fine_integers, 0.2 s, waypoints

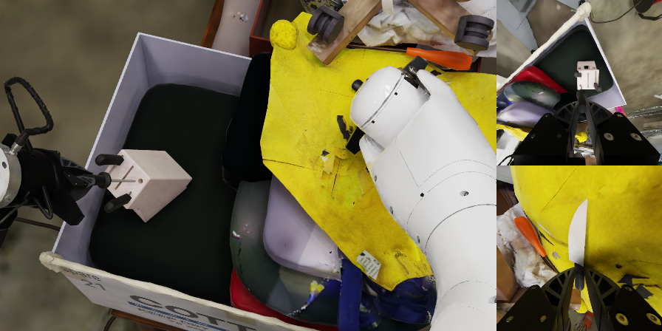R 691 -78 414, 56 7 -83, -77 42 -48, 14. L 471 278 411, 43 -30 -85, 55 83 -1, 15. Camera 174 -26 1258, 40 10 -91, 25 -97 0
69150,-7819,41412,-14133,21637,-3451,1385,47127,27754,41126,7450,25017,-2274,1482

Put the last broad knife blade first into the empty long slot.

69449,-7842,43659,-14078,21558,-3503,0,47136,27754,41139,7445,25028,-2279,0
